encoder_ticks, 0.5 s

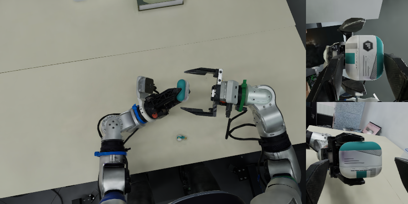R joints -23 -36 -2 -11 29 10 63, 297 -68 194, 32 95 -4, 92 -30 25, 81. L joints -44 7 -3 38 -86 71 -44, 297 -54 193, 14 -84 52, -9 51 85, 45. Camera 132 39 763, 26 -3 -96, -21 -98 -2
1786,1644,2021,1927,2379,2160,2765,81,1548,2129,2017,2478,1065,2854,1542,45

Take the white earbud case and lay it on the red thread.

1777,1655,2039,1922,2370,2167,2750,81,1548,2129,2017,2478,1065,2854,1542,0
